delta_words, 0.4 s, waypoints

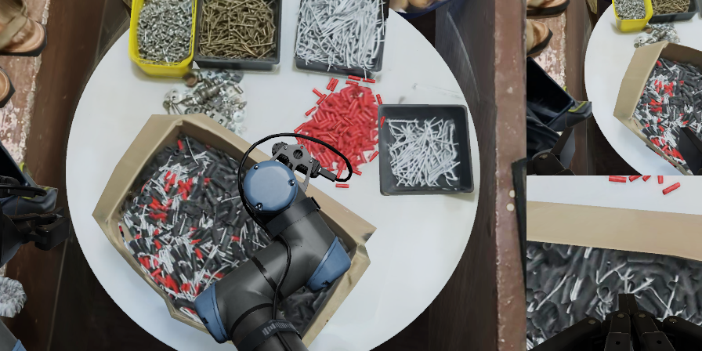R 24 1206 234, 5 100 8, 87 -1 -49, 1. L -328 926 183, 8 88 47, 99 -1 -15, 88. Camera 1350, 0 97 24, 100 0 0

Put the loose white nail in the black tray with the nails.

R left 4 up 58 near 4 tipaway 0 close 1
